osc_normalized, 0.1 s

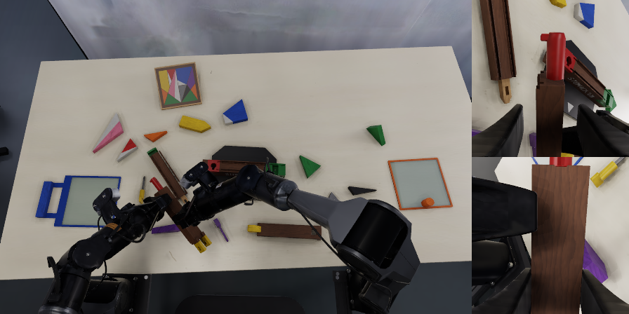R 173 136 131, -16 76 -63, 61 -43 -67, 34. L 196 186 158, 62 -43 -66, 25 -69 68, 39. Camera 7 6 907, 37 0 -93, -3 -100 -1

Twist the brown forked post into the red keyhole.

[0.000, 0.000, 0.000, 0.000, 0.000, 0.000, 1.00, 0.010, -0.007, -0.009, 0.003, -0.002, -0.002, 0.23]
